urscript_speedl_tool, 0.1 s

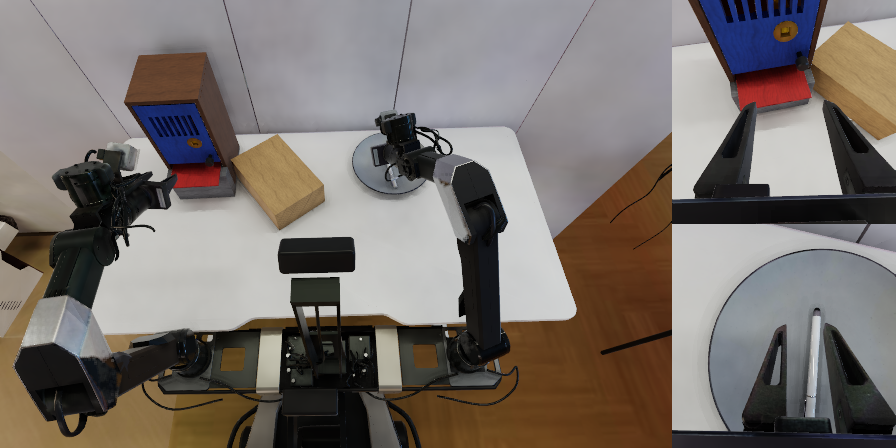R 123 780 670, -19 66 73, 97 -2 26, 28. L -364 606 449, 12 47 87, 99 -1 -13, 52. Camera 858, -1 87 49, 100 1 0

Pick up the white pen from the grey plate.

speedl(in_tool([-0.031, -0.020, 0.048, 0.03, 0.04, -0.09]), a=5) # right
rq_move(183) # right
speedl(in_tool([0.000, 0.000, 0.000, 0.00, 0.00, 0.00]), a=5) # left
rq_move(122) # left
